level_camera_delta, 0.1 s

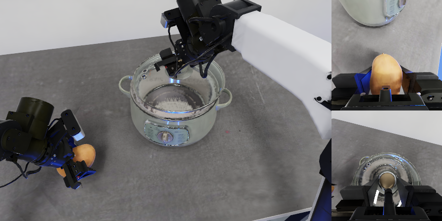R 30 406 490, -29 79 53, 87 -1 49, 44. L -191 553 301, 43 87 26, 53 -1 -85, 53. Camera 612, 0 76 64, 100 0 0

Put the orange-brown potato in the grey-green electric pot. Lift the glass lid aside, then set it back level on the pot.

R538452509504498505456 L503439499503494497460
